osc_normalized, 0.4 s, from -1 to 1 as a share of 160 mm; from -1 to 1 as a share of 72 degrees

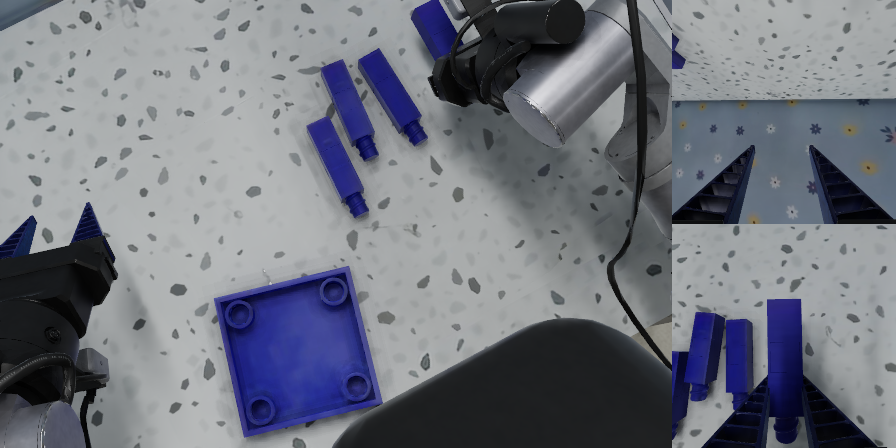R 412 -269 83, 48 6 -87, 4 -100 -5, 30. L 419 184 213, 65 -28 -71, 27 95 -13, 56. Camera 176 13 1012, 14 -8 -99, -47 -88 0

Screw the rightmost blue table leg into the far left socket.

[-0.138, 0.311, 0.071, 0.044, -0.088, 0.181, 1.00, -0.109, -0.196, -0.027, -0.090, 0.161, -0.096, -0.08]
